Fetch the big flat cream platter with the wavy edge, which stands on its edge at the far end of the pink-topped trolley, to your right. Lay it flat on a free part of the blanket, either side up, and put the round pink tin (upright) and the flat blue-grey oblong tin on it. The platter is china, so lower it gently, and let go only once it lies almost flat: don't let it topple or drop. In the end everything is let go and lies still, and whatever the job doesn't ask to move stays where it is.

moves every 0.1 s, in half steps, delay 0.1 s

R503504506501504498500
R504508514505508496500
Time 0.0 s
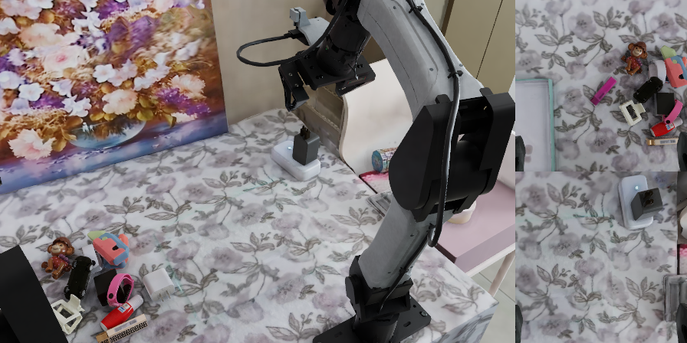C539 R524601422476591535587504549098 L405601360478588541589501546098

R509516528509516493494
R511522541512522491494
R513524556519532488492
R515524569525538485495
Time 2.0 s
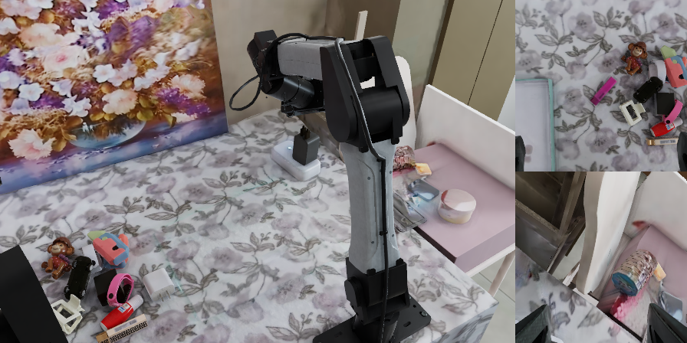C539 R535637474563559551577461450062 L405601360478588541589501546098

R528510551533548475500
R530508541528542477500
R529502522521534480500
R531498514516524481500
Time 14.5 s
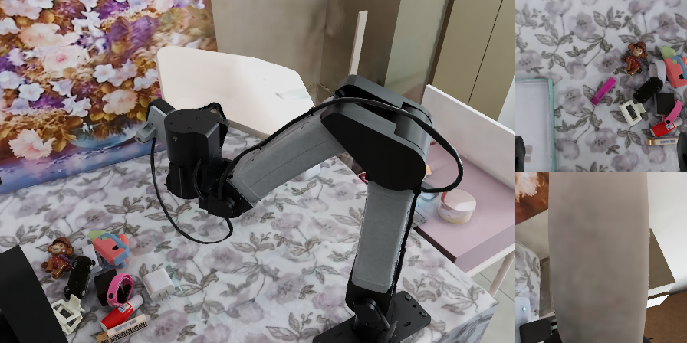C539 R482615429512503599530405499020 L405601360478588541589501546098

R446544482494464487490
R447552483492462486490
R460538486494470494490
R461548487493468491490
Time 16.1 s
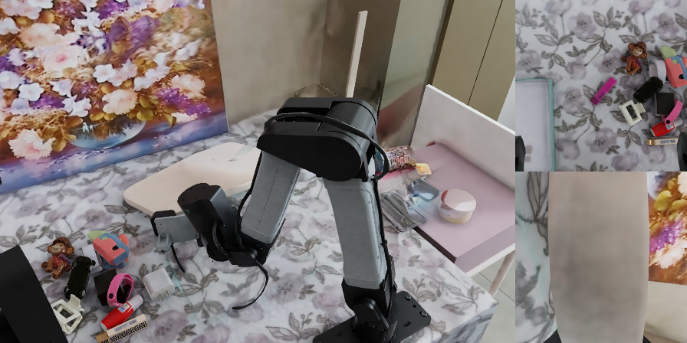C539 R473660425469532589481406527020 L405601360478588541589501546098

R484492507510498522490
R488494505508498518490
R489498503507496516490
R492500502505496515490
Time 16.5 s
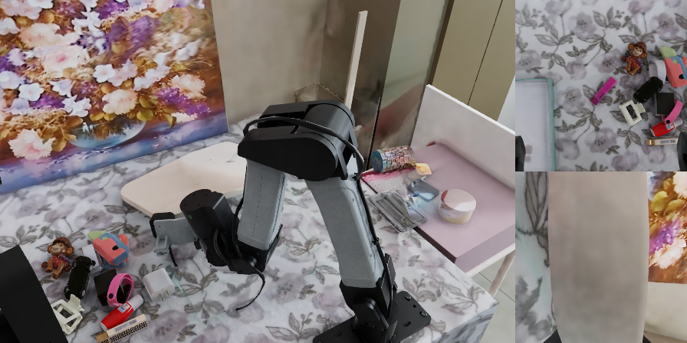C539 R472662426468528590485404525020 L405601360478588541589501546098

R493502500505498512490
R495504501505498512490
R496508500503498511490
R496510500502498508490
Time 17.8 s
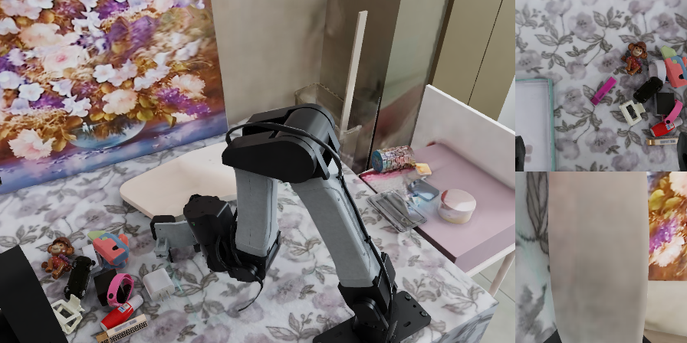C539 R472664426467525591489403522020 L405601360478588541589501546098

R497502498
R497502498
R497502498
R497502498
R495502497
R497502498
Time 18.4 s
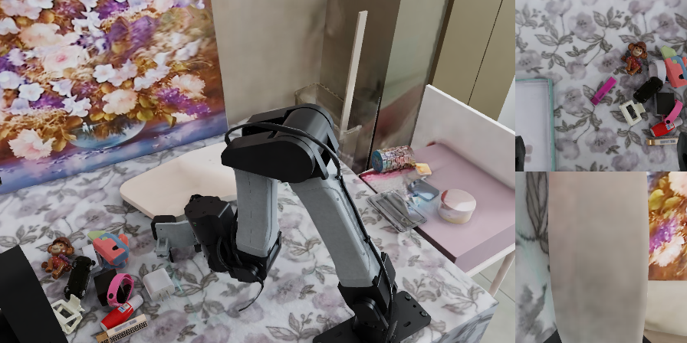C539 R472664426466525591490403522020 L405601360478588541589501546098

R497502498
R495502497
R495502497
R495502497
R495502497
R495502497
R495502497
R497502498
R497502498
R497502498
R497502498499498502517
R497502498499498502517
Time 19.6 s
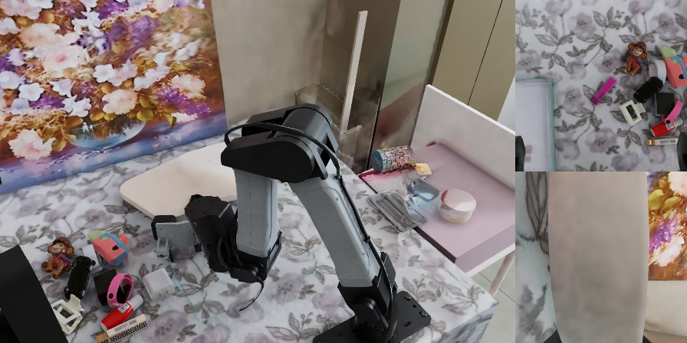C539 R472664426466524591490403522021 L405601360478588541589501546098

R498500499500500500514
R502490504
R506484506504508505500
R507482509504508505500
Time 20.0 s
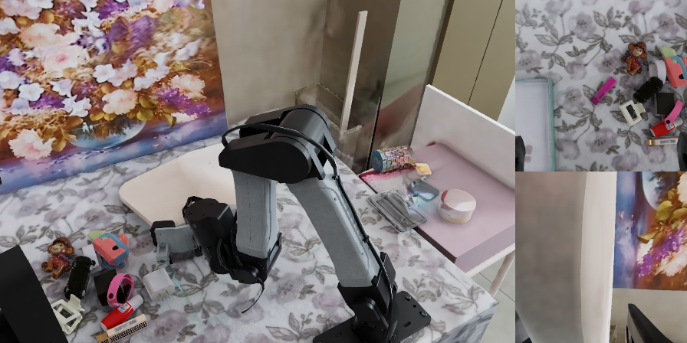C539 R470667425463528589487404525036 L405601360478588541589501546098

R507482509501508503500
R507484509497508501500
R506484510489508498509
R502476513483508497509
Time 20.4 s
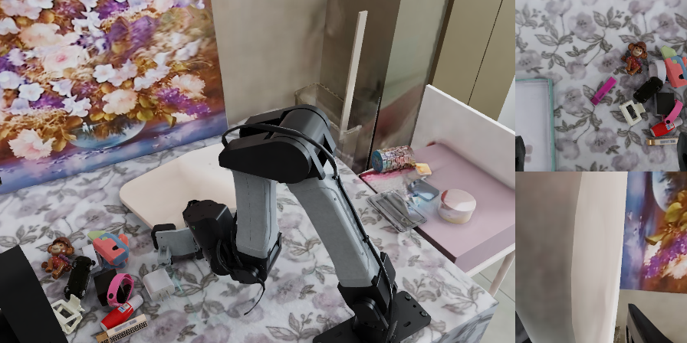C539 R471669424463533587484406529040 L405601360478588541589501546098

R500476516474510494514
R502482517466510491509
R505494515460510486513
R513504510457510482509
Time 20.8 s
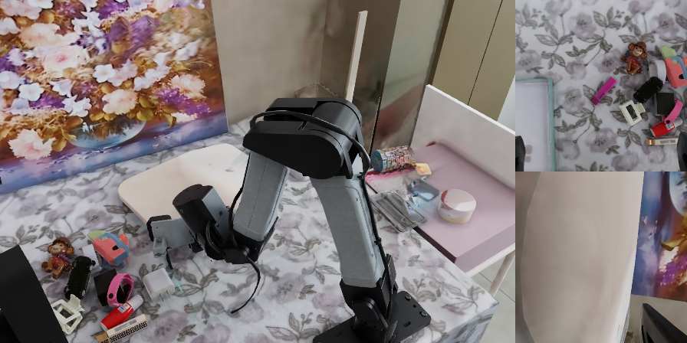C539 R469667426464548580481412544057 L405601360478588541589501546098

R520506498461510479509
R526504487465508480500
R531506479469506482505
R534508474472506481500
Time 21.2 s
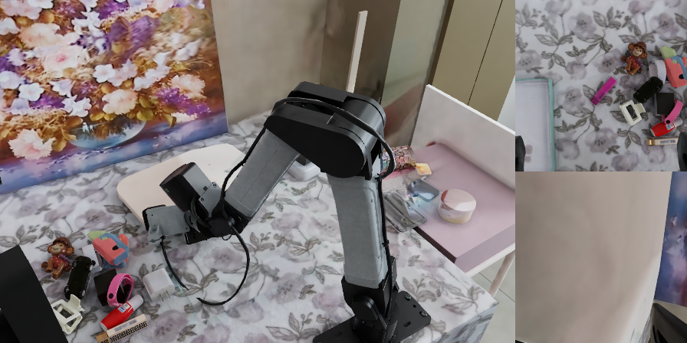C539 R469667425469563571477423559067 L405601360478588541589501546098

R535508472474506480500
R536508470474506480500
R540504459479504481500
R546500448482504483500
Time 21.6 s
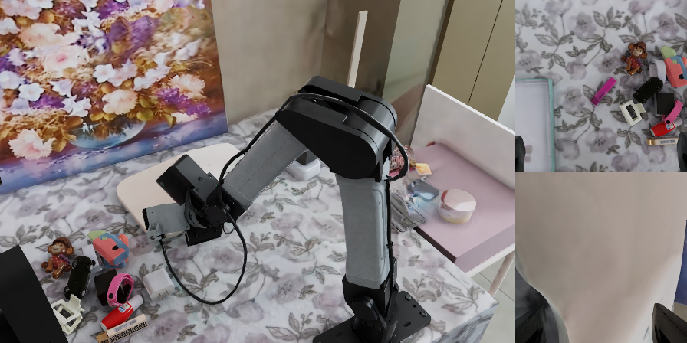C539 R470668422472571564475430567068 L405601360478588541589501546098

R551470444489504484500
R550440443494504487500
R568430463495512493506
R588438484493518496506
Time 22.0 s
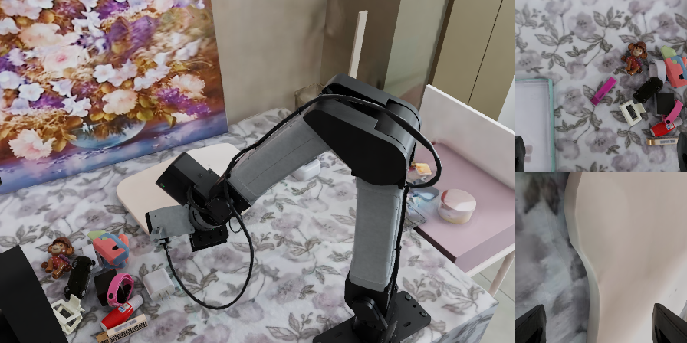C539 R474663414474577558473437572070 L405601360478588541589501546098

R603454498490522497500
R616480503487526495500
R621498506487526495500
R619508507486526496500
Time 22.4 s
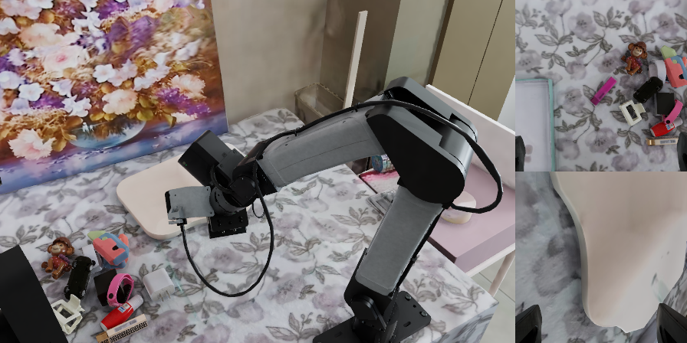C539 R485655414476579556483439578074 L405601360478588541589501546098

R591508503489518496500
R584502503489518498507
R586500504488518500507
R604502505488522500500
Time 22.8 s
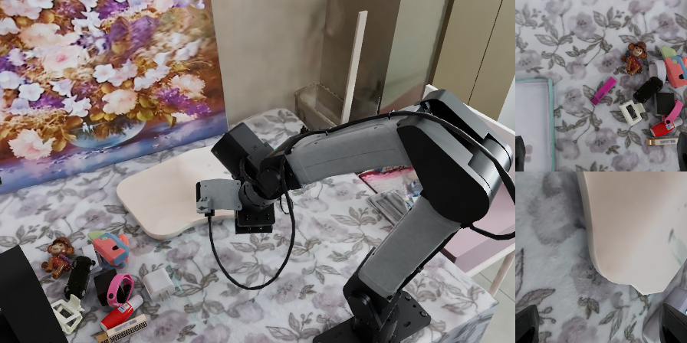C539 R498656416480582553494445583079 L405601360478588541589501546098

R585502501492516498500
R581502496489512498500
R585504497488514497500
R599504500485518498500
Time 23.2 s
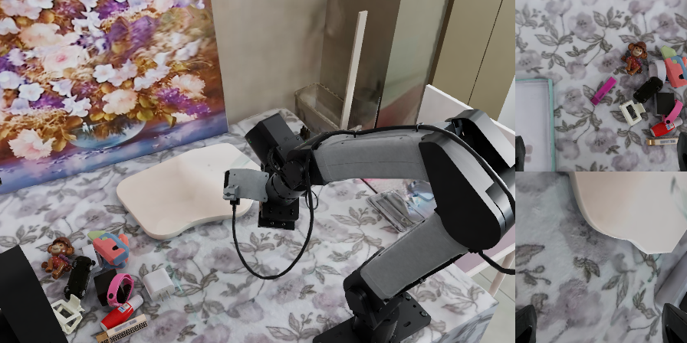C539 R510656418482584551507449586080 L405601360478588541589501546098

R577504494489510496500
R576506489486508496506
R582508488485510498506
R596506491484514500500
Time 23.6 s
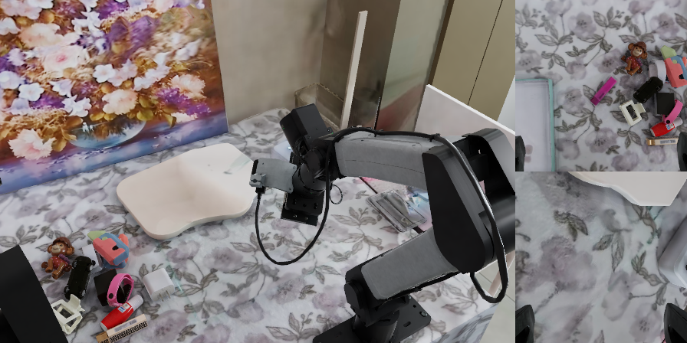C539 R524655420485587547520456587086 L405601360478588541589501546098

R573506487487508499500
R567504484485506498500
R571498486484506500500
R587494491483512502500
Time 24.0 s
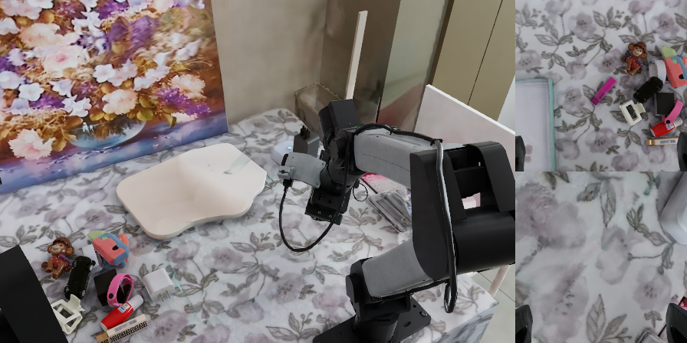C539 R535656420487589544529462587086 L405601360478588541589501546098

R564490494488506500500
R560490493488504500506
R563492491487506502506
R583490493484512504500
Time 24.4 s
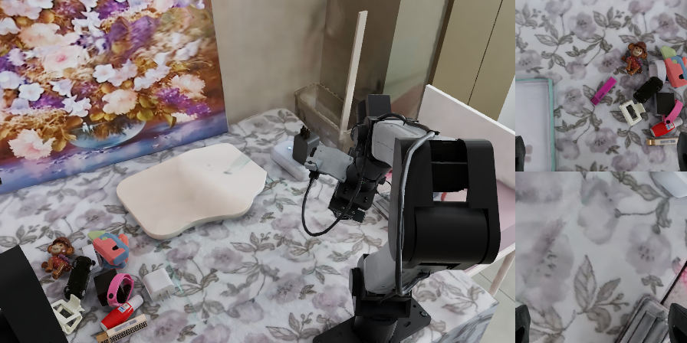C539 R547656421488591540540468586090 L405601360478588541589501546098

R562490493487506502500
R559492490486504504500
R562492490484506504500
R579492491483512506500
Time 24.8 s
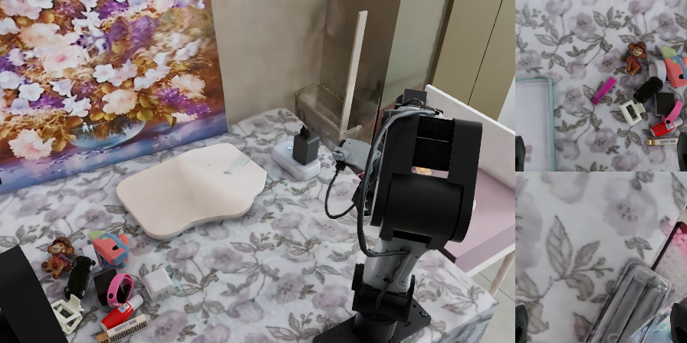C539 R561655423488593536551475583091 L405601360478588541589501546098

R559492490486508504500
R555494486485506505500
R559494486483508506500
R576492489482514508500
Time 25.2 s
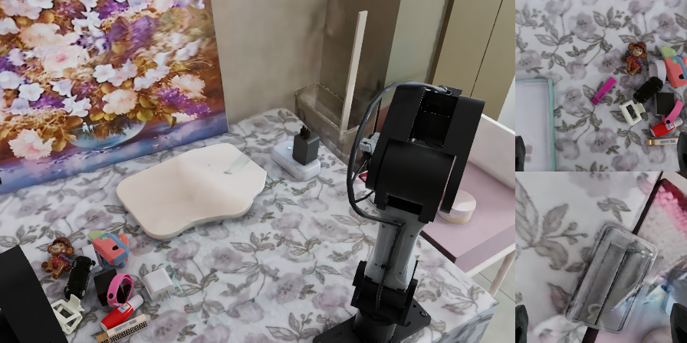C539 R572655424487594532559481579091 L405601360478588541589501546098

R558494488483510506500
R554494483483508506500
R557494482481510509500
R572494484480514511500
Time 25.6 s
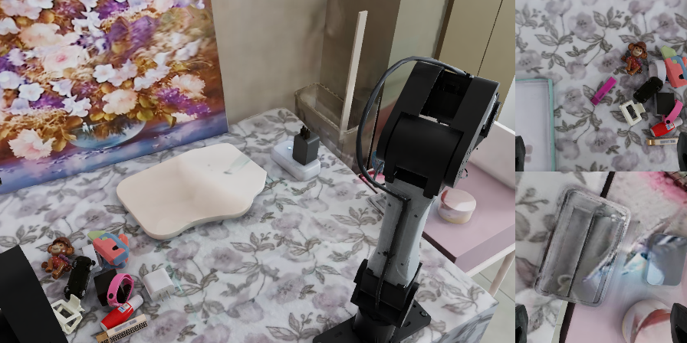C539 R583654426488595529566486574091 L405601360478588541589501546098

R552494482482510508500
R544496480481508509500
R538494478481508509500
R542496480481508509500
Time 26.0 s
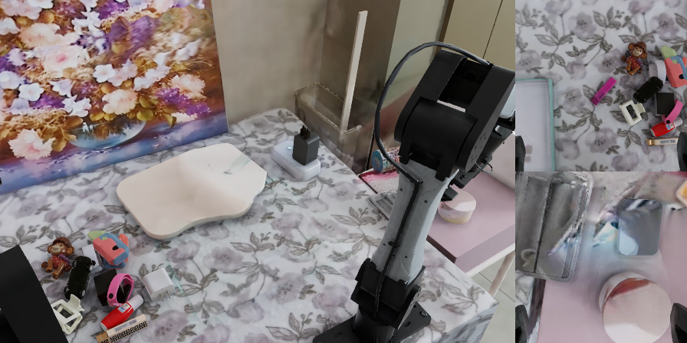C539 R594654427486596526573492568091 L405601360478588541589501546098

R536496477482508510500
R524496475482506510500
R517496475483504509500
R511496474484502507500
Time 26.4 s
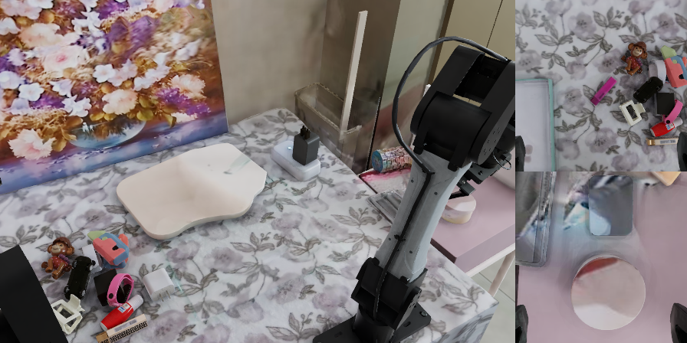C539 R603654429485596524577496564091 L405601360478588541589501546098

R506496474484502507500
R505496475484502507500
R505496475485502505500
R505498475485502505500
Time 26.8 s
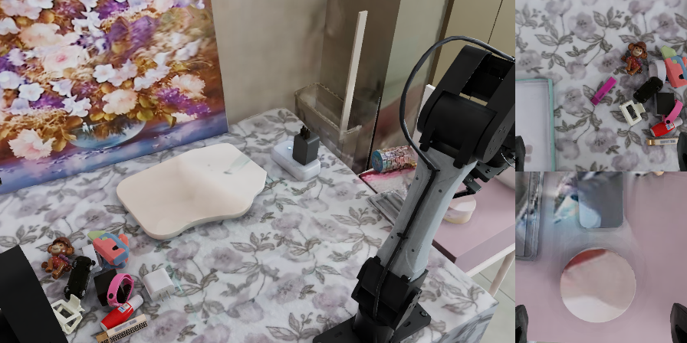C539 R606654429484596523578498562091 L405601360478588541589501546098

R506496474485502505500
R504496474485502505500
R499496474485500505500
R493498473485500505500
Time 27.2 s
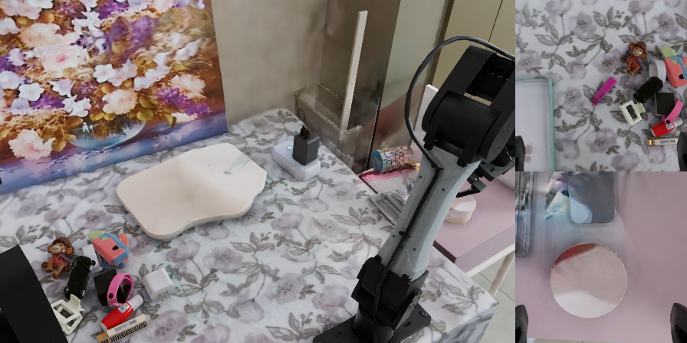C539 R608653429484596522579500561091 L405601360478588541589501546098

R490498473486500504500
R490498473486500504500
R490498473486500504500
R490498473486498504500
R490498473486498504500
R490498473487498502500
R492498474487498502500
R492498474487498502500
R492498474487498502500
R492498474487498502500
R492498474487498502500
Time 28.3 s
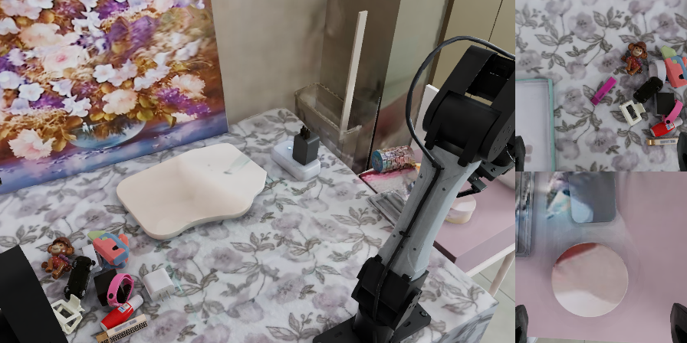C539 R607654429483596521579501561091 L405601360478588541589501546098

R493496477489498503500
R496496484492498502500
R497496489
R500498493
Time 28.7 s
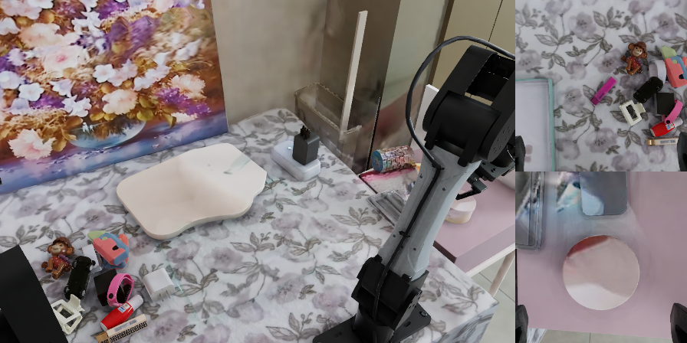C539 R607653427482597517579504561091 L405601360478588541589501546098

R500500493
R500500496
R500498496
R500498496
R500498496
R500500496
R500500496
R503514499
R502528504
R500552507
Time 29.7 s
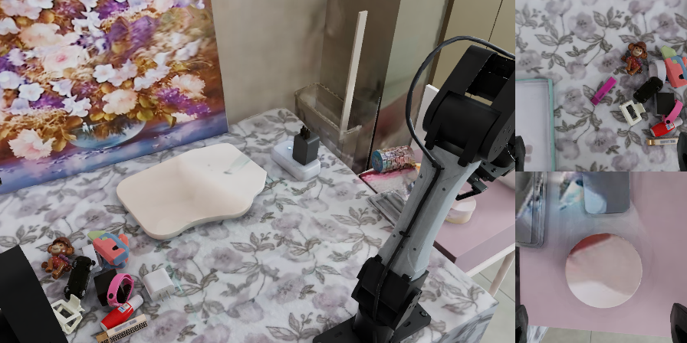C539 R607654426482597517579504561091 L405601360478588541589501546098

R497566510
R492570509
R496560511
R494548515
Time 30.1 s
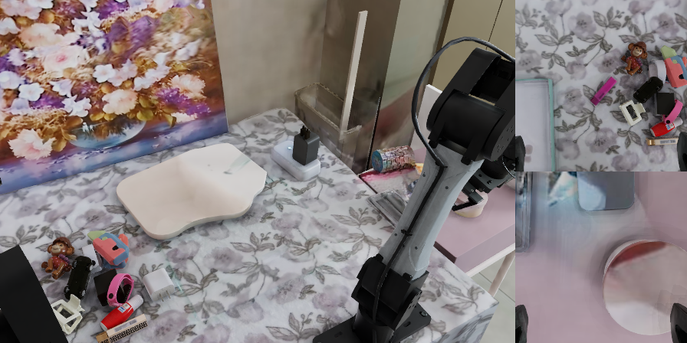C539 R607662427481597516579506561091 L405601360478588541589501546098

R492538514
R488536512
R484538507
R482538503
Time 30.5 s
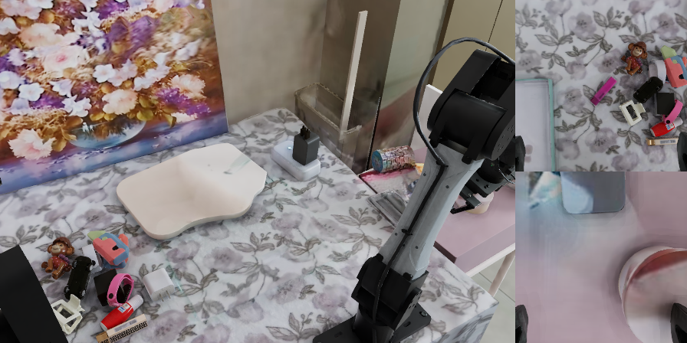C539 R608664429484597518579502561091 L405601360478588541589501546098

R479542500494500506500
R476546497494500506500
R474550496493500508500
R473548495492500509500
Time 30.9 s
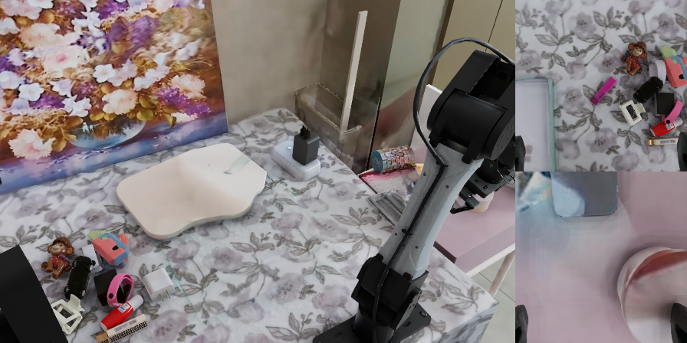C539 R609665430485597520579500561091 L405601360478588541589501546098

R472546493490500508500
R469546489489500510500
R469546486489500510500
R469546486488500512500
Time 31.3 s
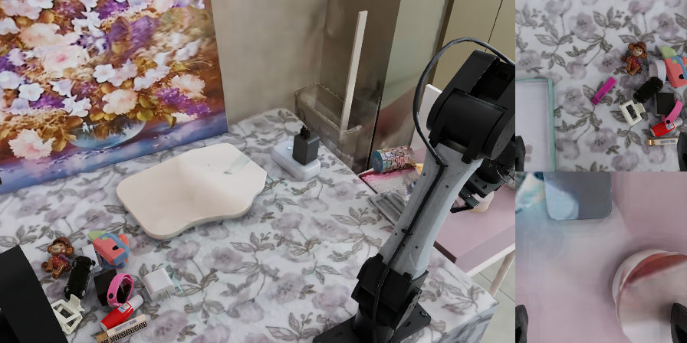C539 R609666431487597521579498561091 L405601360478588541589501546098

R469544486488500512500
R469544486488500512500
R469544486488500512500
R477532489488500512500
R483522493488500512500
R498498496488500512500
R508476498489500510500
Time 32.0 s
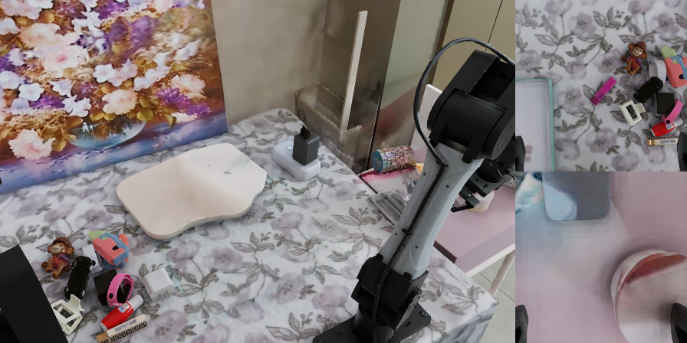C539 R609665431486597521579499561091 L405601360478588541589501546098

R519464499492512509500
R527454502494524506500
R525466501494532506500
R519484499493534508500
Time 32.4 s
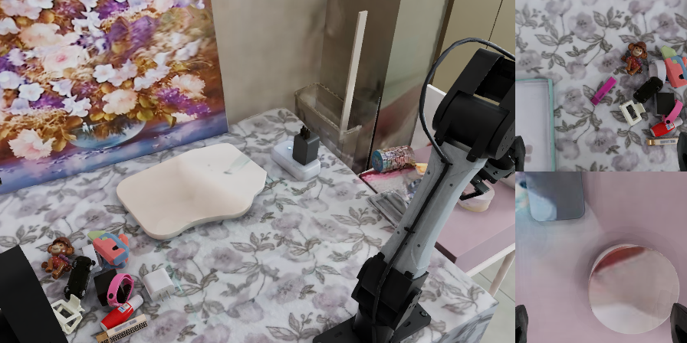C539 R614659434486597520582500557091 L405601360478588541589501546098

R511500497493530508500
R506506497494524506500
R510502499495522504500
R514500504498522503500
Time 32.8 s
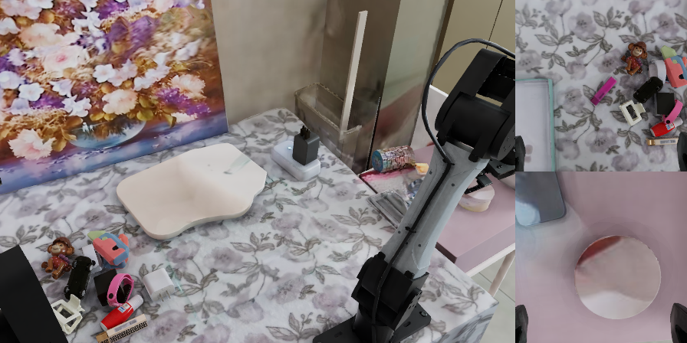C539 R616657434486597520589503546091 L405601360478588541589501546098

R516498505499522502500
R514500504499518502500
R512500503499516502500
R510502503500512500500
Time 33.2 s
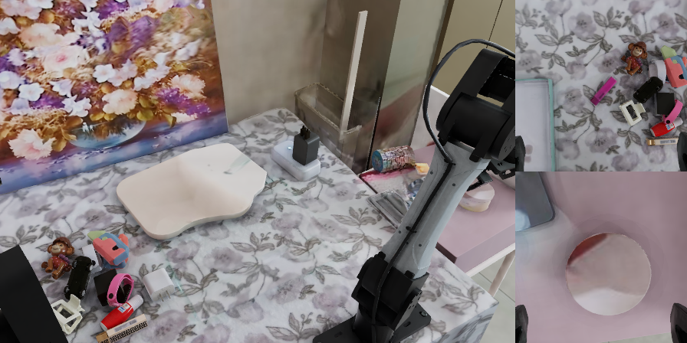C539 R617656435487597521593504537091 L405601360478588541589501546098

R506504501499508502500
R503504499497506501500
R503504499
R503504499
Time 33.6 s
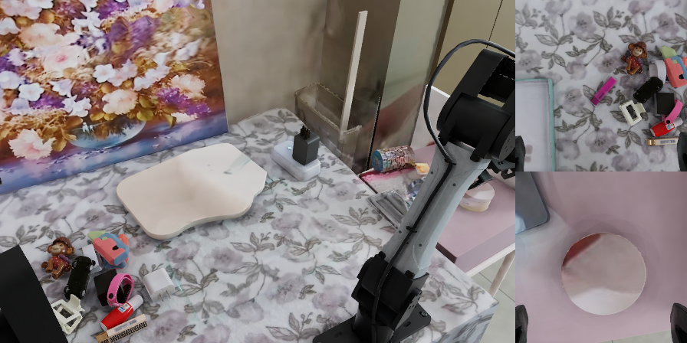C539 R617656435488597521594505535091 L405601360478588541589501546098

R503502502
R502504501
R502504501
R502504501
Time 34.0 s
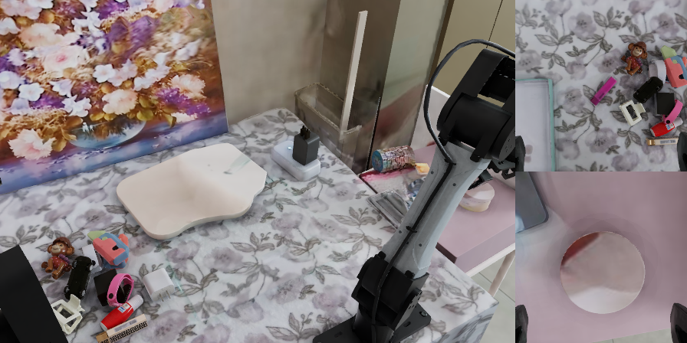C539 R618656435488597521594505534091 L405601360478588541589501546098

hold
hold
R502504501
R502504501
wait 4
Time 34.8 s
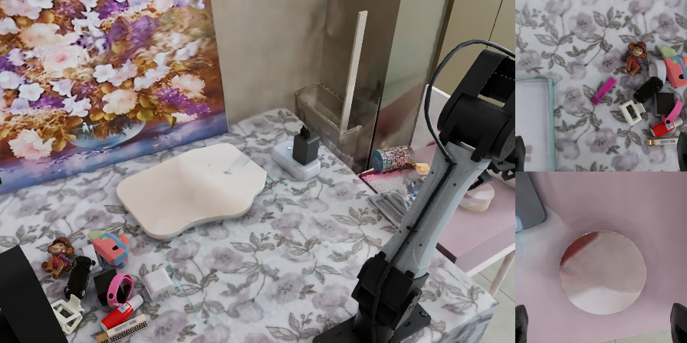C539 R618657434487597520594505534091 L405601360478588541589501546098

R500512504
R499524509
R499542513
R498552515
R493554512
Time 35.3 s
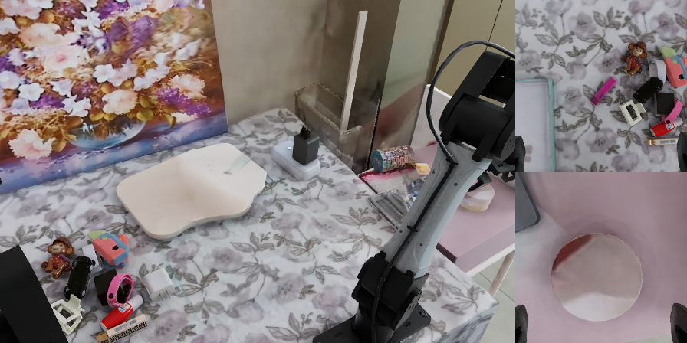C539 R619660435488597520594505532091 L405601360478588541589501546098

R491540511
R490532513
R492528514
R489530510
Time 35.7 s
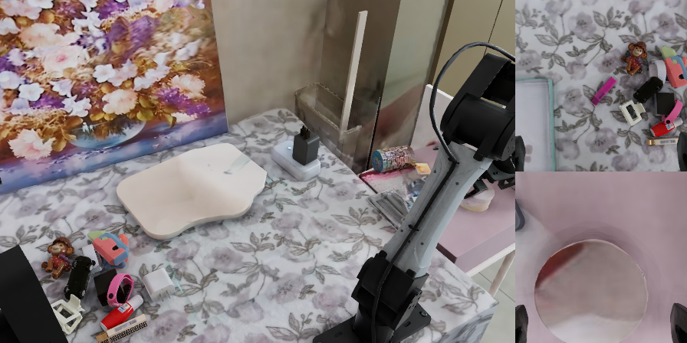C539 R619665436488597520595505532091 L405601360478588541589501546098

R487532506
R487530506
R487528506
R487530506
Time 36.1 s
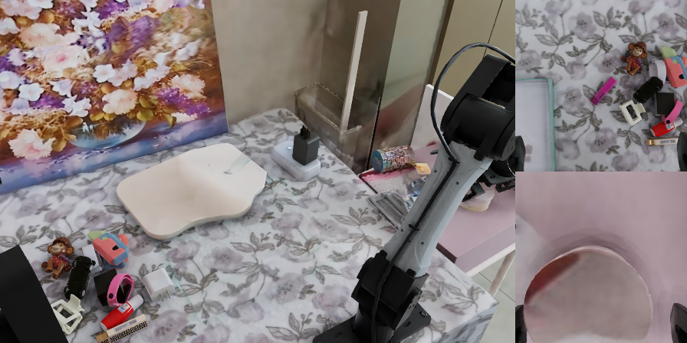C539 R619668437488597521595505532091 L405601360478588541589501546098

R487526506
R488522505
R488516505
R487512502
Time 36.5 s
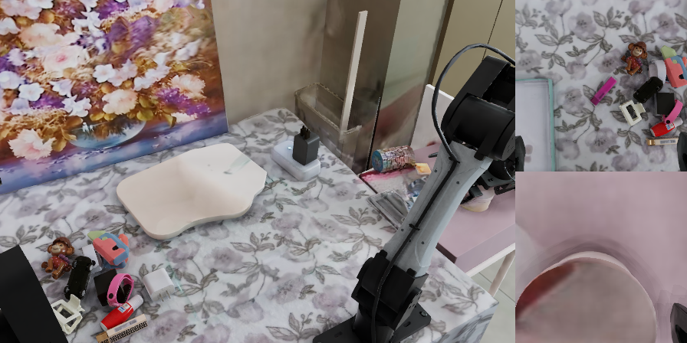C539 R619670438488597521595505532091 L405601360478588541589501546098

R487512502
R486512501
R486512501
R486512501
R486512501
R486512501
R488510500
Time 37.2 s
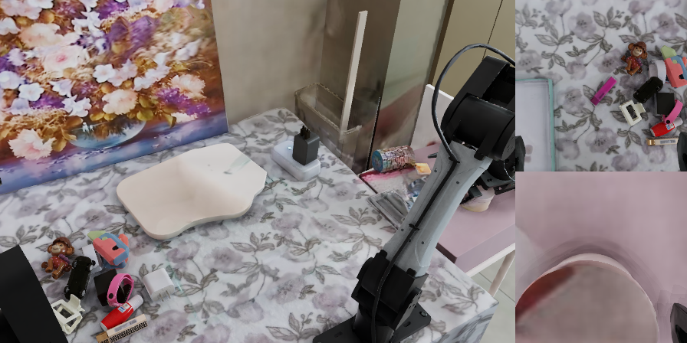C539 R618671438488597521595505532091 L405601360478588541589501546098

R495504501
hold
hold
hold
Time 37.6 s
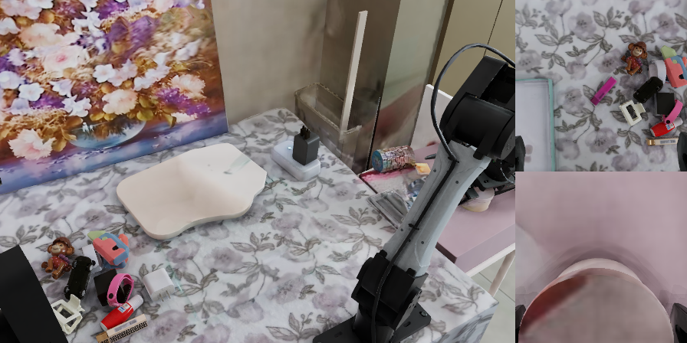C539 R617671438488597520594505533091 L405601360478588541589501546098

hold
R500500500500500500460
R501500498500500500460
R501500498500500500460
R501500498500500500460
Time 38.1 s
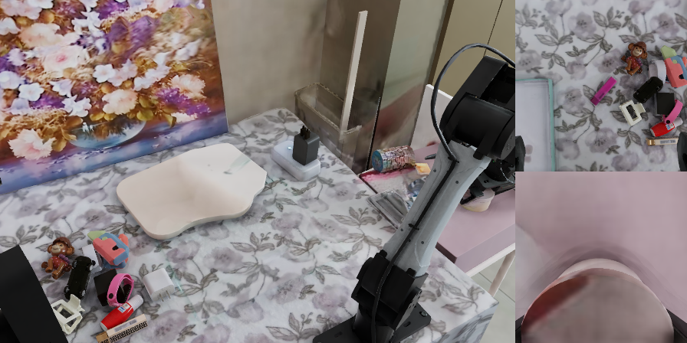C539 R617671438488597520594505533067 L405601360478588541589501546098

R500500500500500500460
R501500498500500500460
R498486499
R497472498
R491442495
R487412495
